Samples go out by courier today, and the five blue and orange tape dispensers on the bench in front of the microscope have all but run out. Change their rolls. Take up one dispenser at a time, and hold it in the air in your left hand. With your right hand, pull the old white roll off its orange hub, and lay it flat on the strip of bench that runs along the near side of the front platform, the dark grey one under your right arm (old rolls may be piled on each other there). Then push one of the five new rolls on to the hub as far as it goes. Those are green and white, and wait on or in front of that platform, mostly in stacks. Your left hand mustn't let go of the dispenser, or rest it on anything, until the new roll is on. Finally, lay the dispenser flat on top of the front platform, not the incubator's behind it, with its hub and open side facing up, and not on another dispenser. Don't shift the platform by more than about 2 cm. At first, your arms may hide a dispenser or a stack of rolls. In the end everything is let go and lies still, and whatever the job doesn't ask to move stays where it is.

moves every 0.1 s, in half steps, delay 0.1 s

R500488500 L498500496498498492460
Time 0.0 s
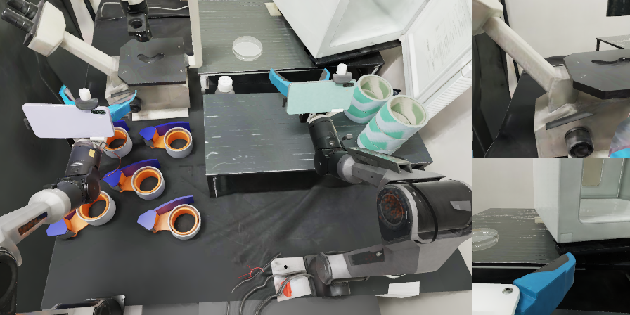C562 R553628389492505600600498508137 L421635372491512599599507508136

R500476500 L495498494497498483460
R499440497 L490498486492492458460
R499402497 L488490482493488437480
R489394480499498502473 L486488481488480412493
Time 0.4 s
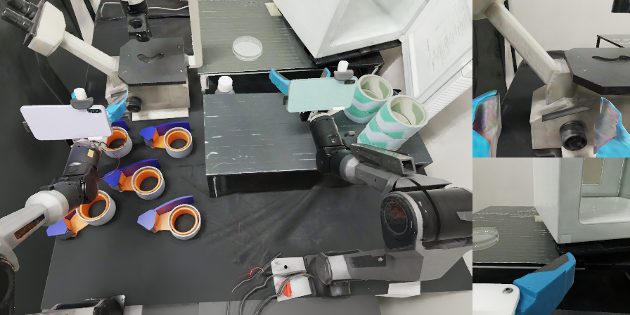C562 R553623389493507600600498508137 L421638370491519598599490511082

R480404462496494502473 L485492483486474393500
R457432429486488500487 L496504485482470385500
R442452404478484497500 L507516486478468380500
R424466385474476489500 L521526483471466383500
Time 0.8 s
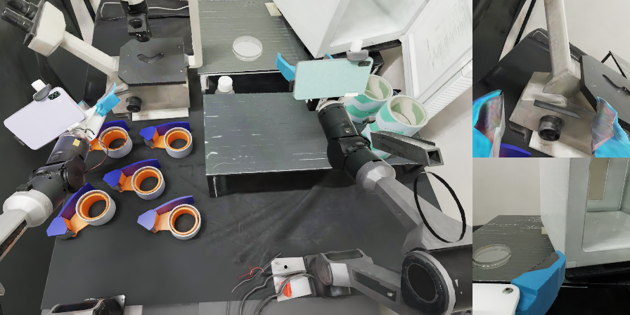C562 R547610379487512598599498513110 L419639368490535593573439531082

R418472376474472485500 L531532480465464381500
R417482370475466480500 L542536468459460387500
R418486366474464477500 L547542457453458388500
R418492361477458474500 L552548449444456394500
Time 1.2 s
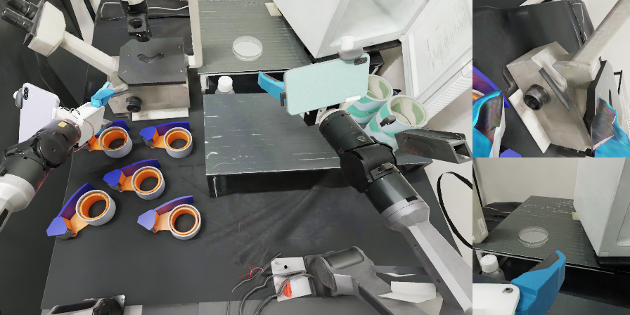C562 R533607358472529592595491532110 L424644364499558582515419557082

R419492357475456476500 L562550445438458399500
R418494354478452475500 L577548448431460409500
R421494353477450477500 L587548451428466421500
R435494368480452476500 L586550460433476442500
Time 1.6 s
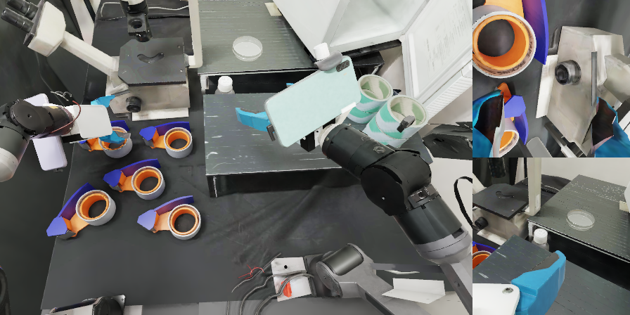C562 R518605335454545576581487557110 L433651356517580558465450579082

R446496380484454477500 L578552468439484458500
R461496412489466485500 L561540479456492472500
R474498439491476489500 L543528486470496484500
R487498467495488494500 L527512489484498491500
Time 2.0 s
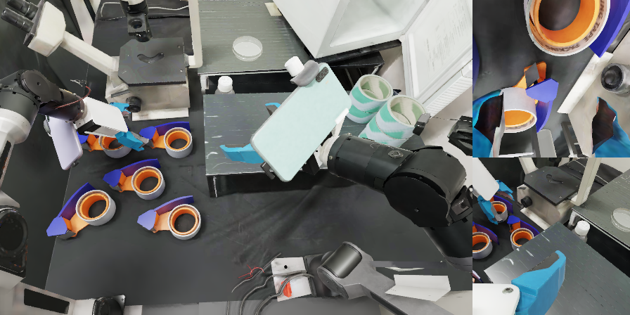C562 R511604319444555562565483574110 L442659353528589536451481585082

R494496484498494496500 L519500494492500494500
R498496496 L512496496
L512494496
L511496495
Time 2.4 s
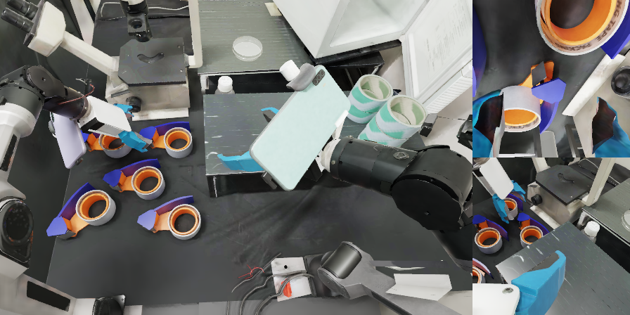C562 R510604316442556559563484576110 L443660353529590534451484585082

L511496495
L509496497
L507498497
L504498501
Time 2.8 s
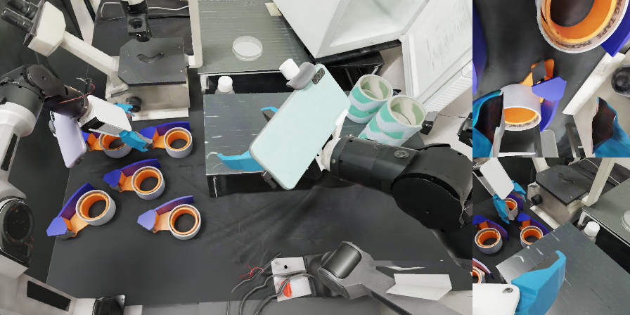C562 R510603316443556559563484576110 L444659352529590533451484586082

hold
hold
hold
hold
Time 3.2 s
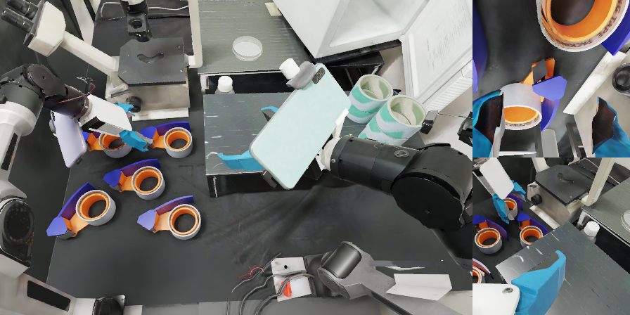C562 R510603316443556559563484576110 L444659353530590533451484586082

L503508502498502499500
L507516505497504501500
L512542508493508500500
L515562510489512498500
L513568509491510499500
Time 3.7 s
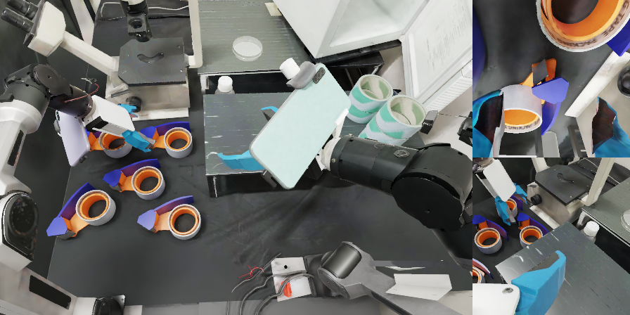C562 R510603316443556559563484576110 L446665354531590529452488587082

L510564507496508499500
L507546507
L503534509
L500520507
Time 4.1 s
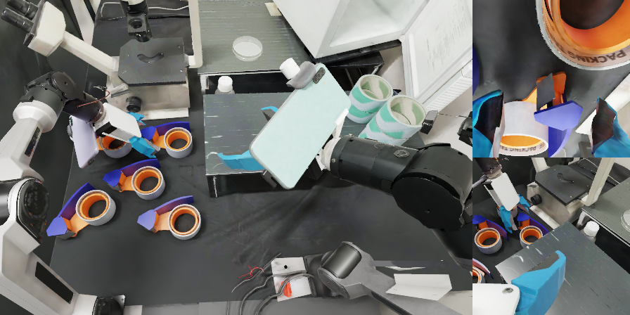C562 R510603316443556559563484576110 L448673354533591525455492589082

L499512504
R501500503 L499506502
L499504502
R501498506502500497500 L497504501
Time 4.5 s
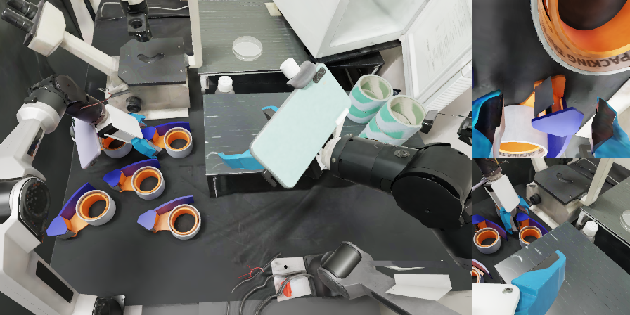C562 R511603317444557560563483576110 L448674354533591525455492589082

R498498503 L497506501
R498496506502498497500 L497504501502500501460
R502498508501498496500 L499502502502500501460
R500498510502496494500 L498500499500500500460
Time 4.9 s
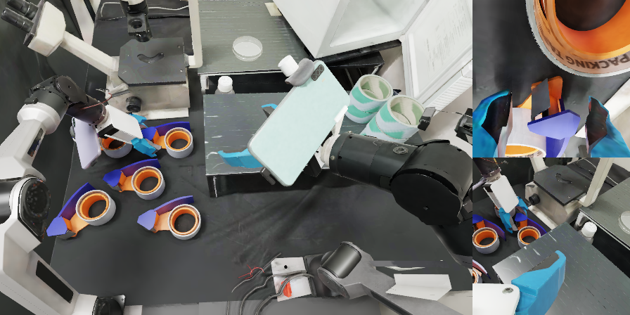C562 R511603318444557560562481576110 L447675355533591526455491589061

R502498511502496494500 L501500496499500502464
R500496510502496494500 L499486494499500502464
R499496512503496492500 L496472495500500500464
R499496512503496492500 L495438494504500501490
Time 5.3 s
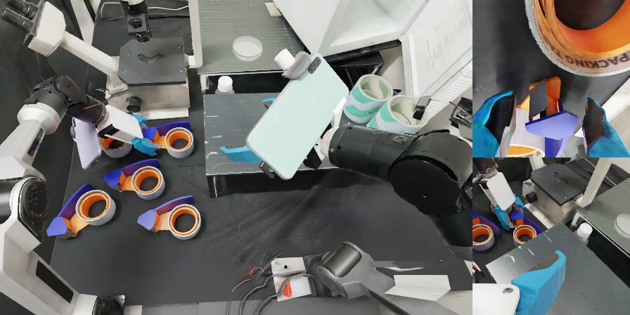C562 R511602320445558560560477577110 L448675355533591526455491589061

R500496514501494491500 L492406494509498501490
R503496517502494489500 L494366484518486498490
R500496514503494492500 L495342472526476494490
R499498512502494494500 L497334462523460487490
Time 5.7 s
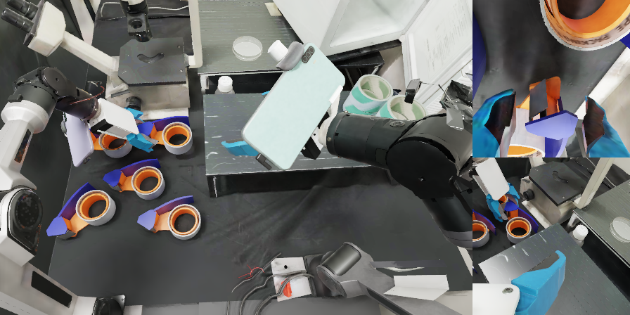C562 R511602324447561559557473578110 L447658351532589533453485587061

R500498510502496494500 L502338458519448479490
R500494507502496494500 L533354462516452477490
R498496506501496496500 L564370467518462478490
R500498507 L607394472520484489490
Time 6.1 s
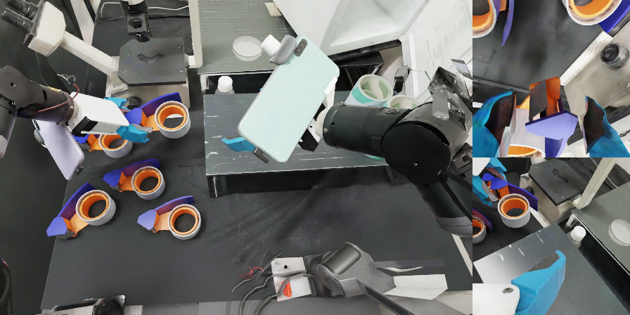C562 R511601326448562559554471579110 L452635344530582548432482571061

R501500506501496496500 L628408479523500499490
R498500503 L626422490525508505490
L614430496527510507490
R497500501 L580438507524506504490
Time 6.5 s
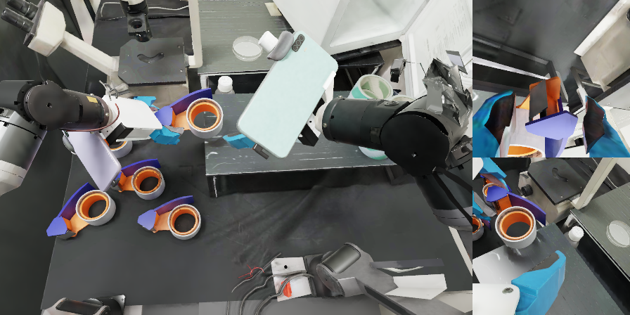C562 R511601327449563559553469579110 L474627338530579553438475574061

R500500500501498498500 L554444513522502500490
R498498499 L525450517517498497490
L505456521515496496490
L501458520512496496490
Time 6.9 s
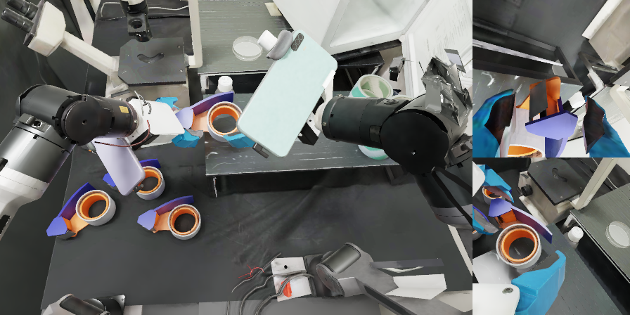C562 R511601327449563559552469579110 L481625337530578555441470575061

L498458520512496496490
L499458519513496495490
L499462519511496495490
L499466516511496495490
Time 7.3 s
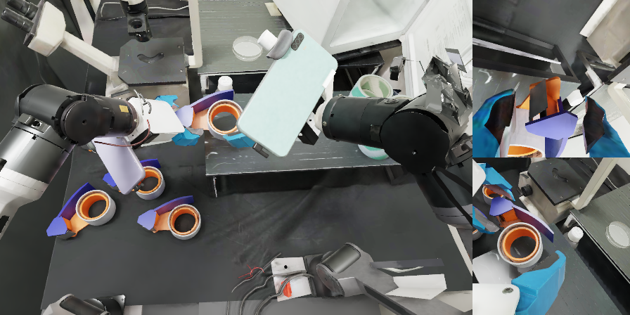C562 R511601327449563559552469579110 L481623339530576557440469574061

L499476512507498497490
L498488506
L499496502
hold
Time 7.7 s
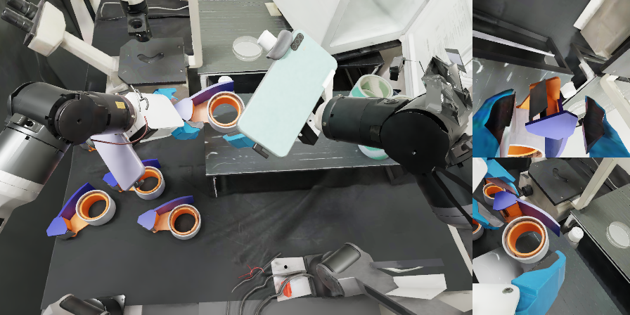C562 R511601327449563558552469579110 L481620340531574560439467572061

hold
R494508508
R490518515499498502500
R473538535
R458554551499496504500
R451556556498498506500
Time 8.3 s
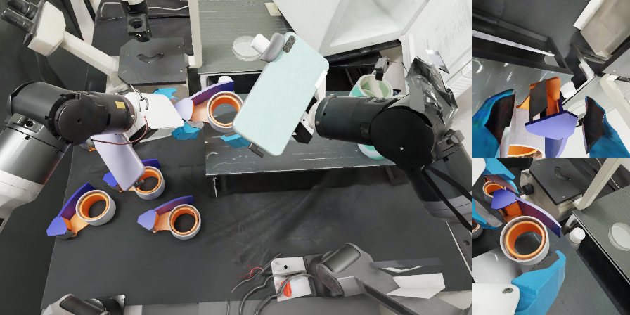C562 R508606331448564557550469581110 L481620340531574560439467572061

R451550554
R462534542
R471522531501502506500
R481510516
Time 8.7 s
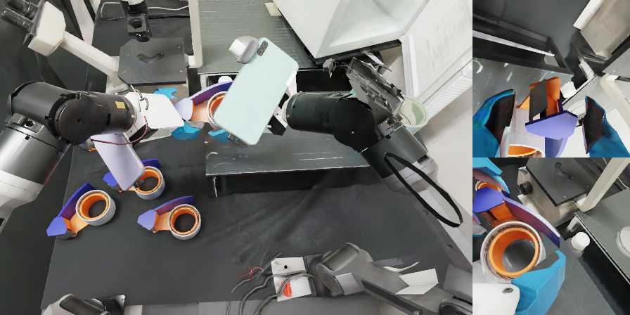C562 R502614338447564556550470581110 L481620340531574560439467572061

R488502506
R493500503
R494500501
hold
